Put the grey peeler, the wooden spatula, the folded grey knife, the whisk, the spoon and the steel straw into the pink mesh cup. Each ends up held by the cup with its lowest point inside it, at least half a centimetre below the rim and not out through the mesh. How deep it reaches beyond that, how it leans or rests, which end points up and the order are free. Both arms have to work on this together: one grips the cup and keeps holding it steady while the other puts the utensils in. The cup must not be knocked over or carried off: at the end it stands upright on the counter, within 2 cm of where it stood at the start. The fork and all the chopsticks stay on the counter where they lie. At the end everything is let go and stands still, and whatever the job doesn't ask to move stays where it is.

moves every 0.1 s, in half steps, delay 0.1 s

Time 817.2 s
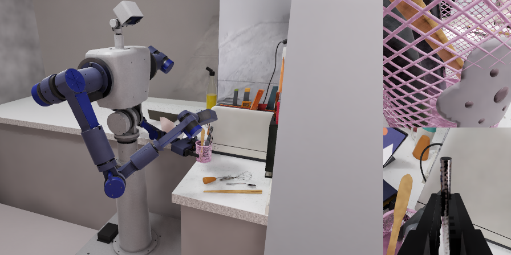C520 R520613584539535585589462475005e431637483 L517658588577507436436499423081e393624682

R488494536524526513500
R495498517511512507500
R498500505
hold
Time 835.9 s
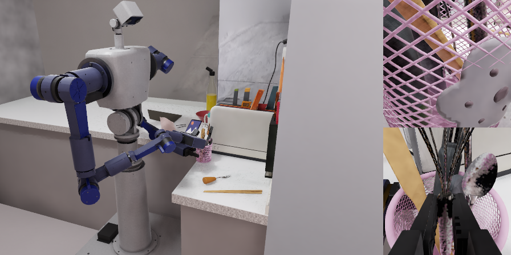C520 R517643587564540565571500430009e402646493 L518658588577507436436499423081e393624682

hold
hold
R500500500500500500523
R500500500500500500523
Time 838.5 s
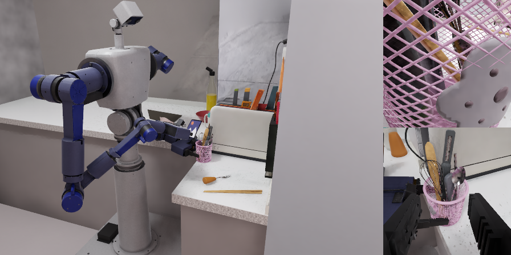C520 R499624569564539566572500430032e394647481 L518658588577507436436499423081e393624682

hold
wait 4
L490500508
L480500516
L466498529
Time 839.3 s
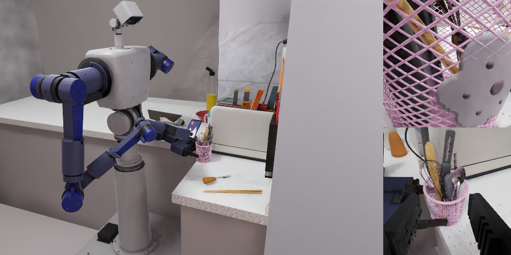C520 R499624569564539566572500430032e394647481 L516658589577507437437499423082e392623683

L455496540
L455494535
L460492531503502501500
L478494516
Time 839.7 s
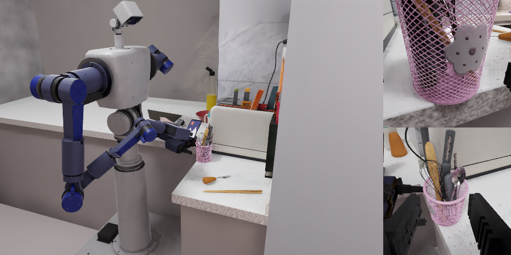C520 R499624569564539566572500430032e394647481 L507657597577508436436499423082e387617690

L493500505
hold
hold
hold
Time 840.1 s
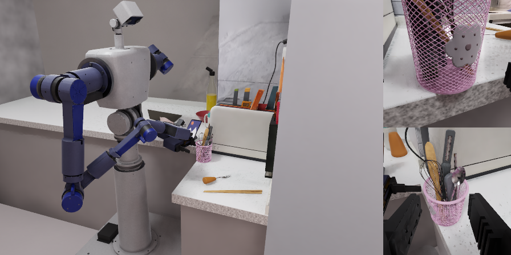C520 R499624569564539566572500430032e394647481 L506657598577508436436500423082e385615692

hold
hold
hold
hold
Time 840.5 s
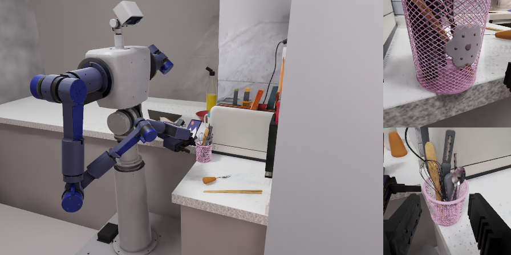C520 R499624569564539566572500430032e394647481 L506657598577508436436500423082e385615692

hold
hold
hold
hold
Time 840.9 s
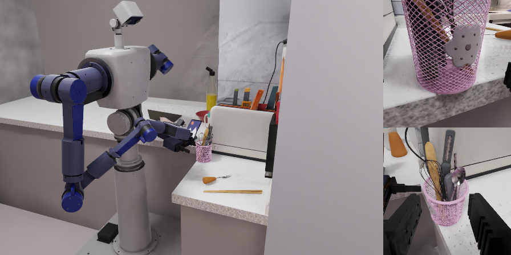C520 R499624569564539566572500430032e394647481 L506657598577508436436500423082e385615692

hold
hold
hold
hold
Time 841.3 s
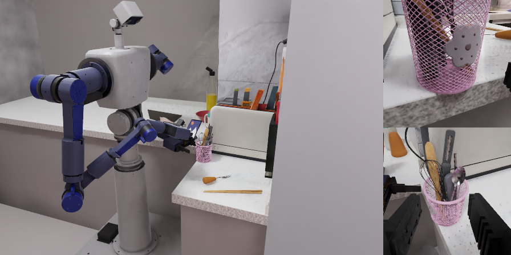C520 R499624569564539566572500430032e394647481 L506657598577508436436500423082e385615692

done
